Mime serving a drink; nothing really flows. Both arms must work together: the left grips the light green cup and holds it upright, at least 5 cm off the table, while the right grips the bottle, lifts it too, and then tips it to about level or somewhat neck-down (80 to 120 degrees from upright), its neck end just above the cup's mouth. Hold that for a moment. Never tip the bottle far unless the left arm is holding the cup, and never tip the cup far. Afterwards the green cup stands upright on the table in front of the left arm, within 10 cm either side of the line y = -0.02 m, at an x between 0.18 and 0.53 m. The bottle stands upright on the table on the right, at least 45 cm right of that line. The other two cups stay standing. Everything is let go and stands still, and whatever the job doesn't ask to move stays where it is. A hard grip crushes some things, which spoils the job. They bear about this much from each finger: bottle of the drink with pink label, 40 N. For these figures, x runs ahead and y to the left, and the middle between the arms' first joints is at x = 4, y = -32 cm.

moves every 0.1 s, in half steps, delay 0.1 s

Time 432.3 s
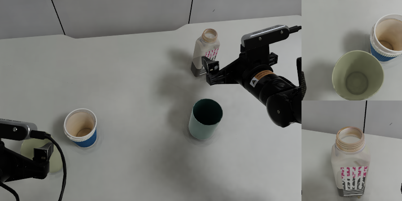C561 R543635355468544584593500536095 L439632297509572569599500486099

hold
hold
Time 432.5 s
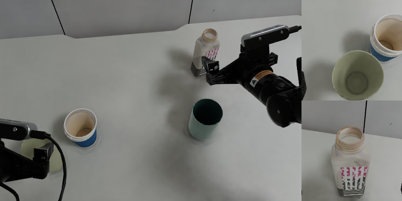C561 R543635355468544584593500536095 L439632297509572569599500486099

done
